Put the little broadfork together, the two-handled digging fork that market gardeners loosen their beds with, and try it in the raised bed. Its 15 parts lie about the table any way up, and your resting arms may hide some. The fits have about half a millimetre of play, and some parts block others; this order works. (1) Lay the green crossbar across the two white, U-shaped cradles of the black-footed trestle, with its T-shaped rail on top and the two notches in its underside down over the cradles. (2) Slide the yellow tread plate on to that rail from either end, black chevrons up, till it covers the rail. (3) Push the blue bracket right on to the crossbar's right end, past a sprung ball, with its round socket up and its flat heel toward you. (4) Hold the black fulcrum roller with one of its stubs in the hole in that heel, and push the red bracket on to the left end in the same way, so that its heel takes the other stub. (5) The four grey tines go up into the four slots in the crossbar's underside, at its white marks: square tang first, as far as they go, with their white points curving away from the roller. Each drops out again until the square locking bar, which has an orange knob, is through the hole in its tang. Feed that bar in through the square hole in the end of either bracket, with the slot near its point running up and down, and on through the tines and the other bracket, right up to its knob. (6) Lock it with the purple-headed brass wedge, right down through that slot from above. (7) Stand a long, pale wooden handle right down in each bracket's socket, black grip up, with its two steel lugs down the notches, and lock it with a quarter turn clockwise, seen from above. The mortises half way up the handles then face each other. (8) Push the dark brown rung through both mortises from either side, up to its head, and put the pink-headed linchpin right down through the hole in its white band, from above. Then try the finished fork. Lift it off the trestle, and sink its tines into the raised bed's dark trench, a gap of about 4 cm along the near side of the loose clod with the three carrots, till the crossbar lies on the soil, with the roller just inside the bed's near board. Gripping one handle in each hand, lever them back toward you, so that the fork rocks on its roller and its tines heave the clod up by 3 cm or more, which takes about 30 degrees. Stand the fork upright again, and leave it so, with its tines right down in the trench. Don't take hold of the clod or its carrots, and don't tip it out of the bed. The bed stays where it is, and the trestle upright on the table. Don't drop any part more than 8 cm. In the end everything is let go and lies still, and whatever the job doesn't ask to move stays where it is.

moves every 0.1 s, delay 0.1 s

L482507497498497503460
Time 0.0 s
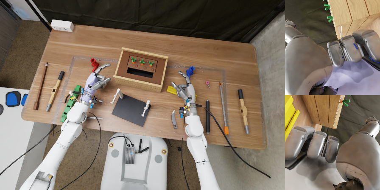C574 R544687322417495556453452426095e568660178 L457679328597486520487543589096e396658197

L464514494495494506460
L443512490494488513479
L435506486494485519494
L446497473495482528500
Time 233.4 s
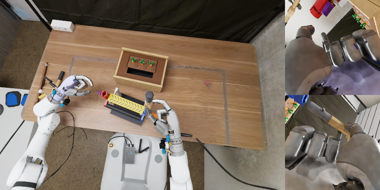C574 R506638275412497548453491412014e538664131 L439660302594501466534497594021e394648215

R500500500 Le497501496
Le497501496
Le497501496
R500502500 Le496501496
R501503500 Le496501496
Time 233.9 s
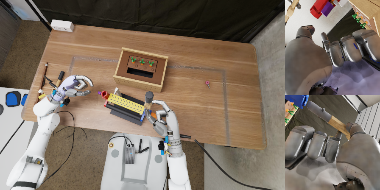C574 R505638275413497548452490413014e537663130 L439660302594501466534497594021e394648215

R501507500 Le497501496
R501510500 Le497501496
R501508500 Le497501496
R501506500 Le497501496
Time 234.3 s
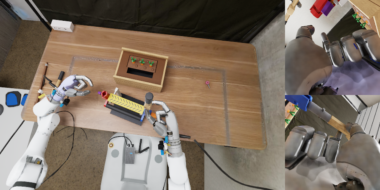C574 R505640275412497548452490413014e537663130 L439660302594501466534497594021e394647215

R501506500 Le497501496
R501507501 Le497501496
R501509501 Le497501496
R501510501 Le497501496
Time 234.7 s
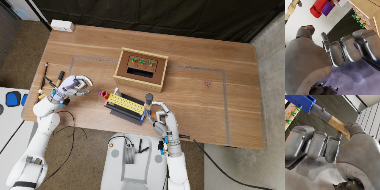C574 R505642275412496548452490413014e537663130 L439660302594501466534497594021e394647215

R501507501 Le497501496
R501504501 Le497501496
Le497501496
Le497501496
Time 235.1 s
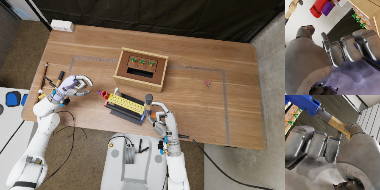C574 R505644275413497548452490413014e537663130 L439660302594501466534497594021e394647215

Le497501496
R500504500501501500490 Le496501496
R500509499 Le496501496
R500511499 Le497501496
R500510500501500500490 Le497501496
R500508500 Le497501496
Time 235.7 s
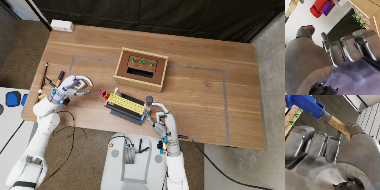C574 R505646274413496549452491413014e537663130 L439660302594501466534497594021e394647215

R500509500 Le497501496
R500507500 Le497501496
R500508500 Le497501496
R500505500 Le497501496
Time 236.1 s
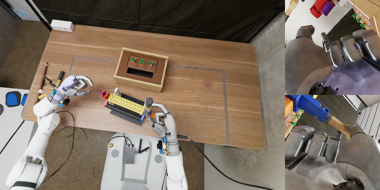C574 R505649274413495549452492413014e538663131 L439660302594501466534497594021e394647215

R500502500 Le497501496
Le497501496
Le497501496
R500501500500500500518 Le496501496
R500501500500500500518 Le496501496
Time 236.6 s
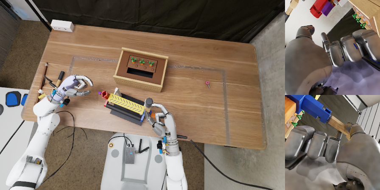C574 R506650274413495549452492413014e538664131 L439660302594501466534497594021e394647215

R500501500500500500513 Le497501496
Le497501496
Le497501496
Le497501496
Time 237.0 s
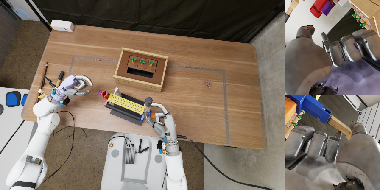C574 R506650274413495549452492413027e538663131 L439660302594501466534497594021e394647215

Le497501496
R510501494 Le497501496
R521501488 Le497501496
R526503485 Le497501496
R526503485 Le497501496
R525497499498497497500 Le497501496
